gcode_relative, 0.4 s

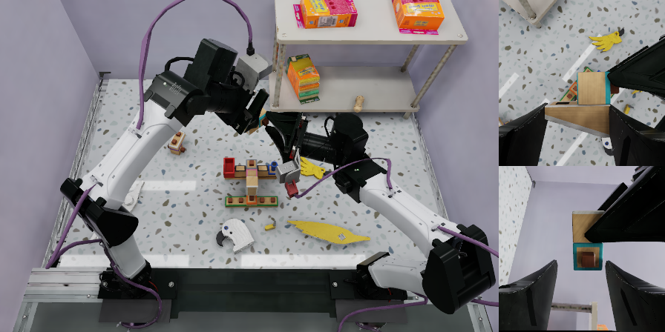R 312 -35 314, 31 95 -5, 1 5 100, 52. L 323 18 329, 46 -59 -66, -77 -64 3, 63. Camera -170 15 961, 49 0 -87, 0 -100 1

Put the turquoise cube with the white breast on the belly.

T1 G91 G1 X3.7 Y10.8 Z-0.9 A0.0 B0.0 C0.0 S53.3
T2 G91 G1 X0.0 Y0.0 Z0.0 A0.1 B-0.1 C-0.1 S22.6
